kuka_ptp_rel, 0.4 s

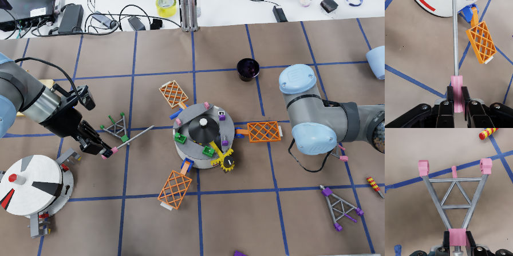R joints 89 -76 120 -127 -115 107, 453 -361 61, -13 -41 -90, -96 29 0, 22. L joints -75 -91 -112 -92 67 76, 405 240 183, -28 -47 -84, -74 -44 50, 13. Camera 171 -8 803, 42 2 -91, -4 -100 -4

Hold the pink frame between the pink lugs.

R: PTP_REL {A1 -0.30, A2 -10.63, A3 -1.96, A4 2.69, A5 15.57, A6 6.70}
R: GRIP(0.3)
L: GRIP(0.0)
